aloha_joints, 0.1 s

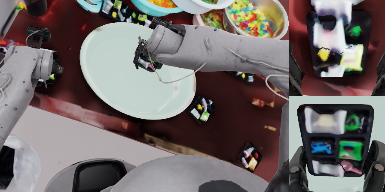R joints 25 -86 -55 -79 106 43 -6, 503 -106 114, 30 -12 -95, -39 -92 0, 93. L joints 58 -58 -56 -83 49 15 -65, 482 265 27, 35 -5 -94, -14 -99 0, 117. Camera 145 198 858, 25 -34 -91, -9 -94 33
[1.020, -1.012, -0.973, -1.444, 0.854, 0.261, -1.135, 0.97, 0.431, -1.500, -0.962, -1.382, 1.848, 0.758, -0.097, 0.77]

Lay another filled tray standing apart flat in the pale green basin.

[1.027, -1.019, -0.968, -1.426, 0.856, 0.254, -1.119, 0.96, 0.343, -1.538, -0.975, -1.301, 1.834, 0.743, -0.093, 0.64]
